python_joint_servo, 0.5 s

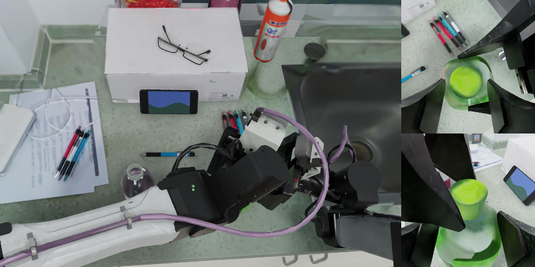R joints -1 86 15 79 -73 8, 265 -150 164, 31 95 5, 95 -31 1, 77. L joints -68 109 91 -21 -30 -22, 264 -140 194, 72 -43 -54, -51 -86 0, 57. Camera 3 0 805, 47 -8 -88, -4 -100 7
right.servo_j([-0.014, 1.505, 0.266, 1.385, -1.269, 0.131])
right.gripper.move(0.077)
left.servo_j([-1.181, 1.911, 1.596, -0.361, -0.530, -0.385])
left.gripper.move(0.057)

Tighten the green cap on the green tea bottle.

right.servo_j([-0.013, 1.520, 0.246, 1.289, -1.277, 0.122])
right.gripper.move(0.066)
left.servo_j([-1.184, 1.918, 1.613, -0.347, -0.557, -0.391])
left.gripper.move(0.058)
